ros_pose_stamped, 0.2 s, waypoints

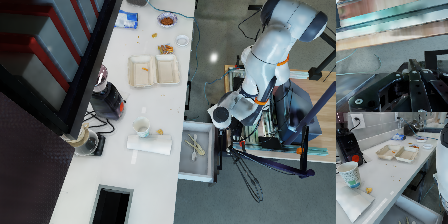R 144 219 -37, -24 -26 -93, 15 94 -30, 0. Camera 407 732 1114, 5 -45 -89, -100 -9 -1
pose: {position: {x: 0.1444, y: 0.2194, z: -0.0370}, orientation: {x: -0.093, y: -0.979, z: 0.144, w: 0.109}}
gripper: {position: 0.0000}

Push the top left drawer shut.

pose: {position: {x: 0.1639, y: 0.2262, z: -0.0520}, orientation: {x: -0.063, y: -0.980, z: 0.140, w: 0.124}}
